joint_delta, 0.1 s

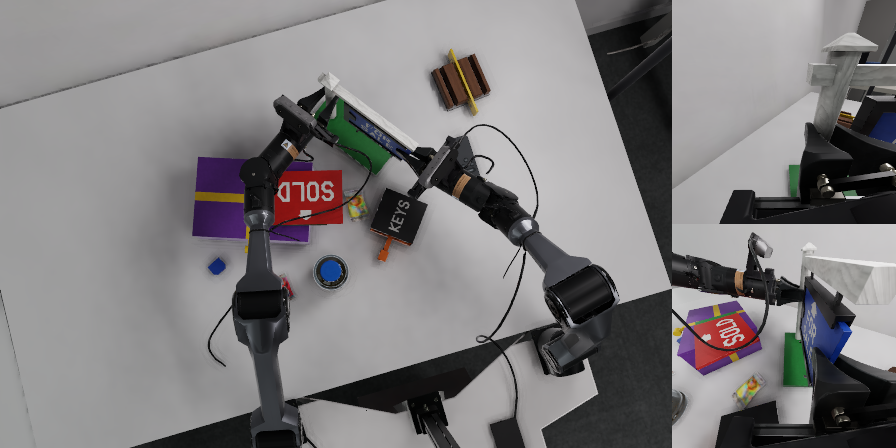R joints 13 106 -54 -42 -37 30, 462 -93 145, 74 59 -32, 62 -79 -1, 6. L joints -13 141 -116 80 -42 -69, 605 19 160, 58 -80 -17, -81 -59 0, 21. Camera 223 105 1470, 10 -2 -99, -27 -96 -1

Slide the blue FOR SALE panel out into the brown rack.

R470460568482473481494 L513498508488502514487
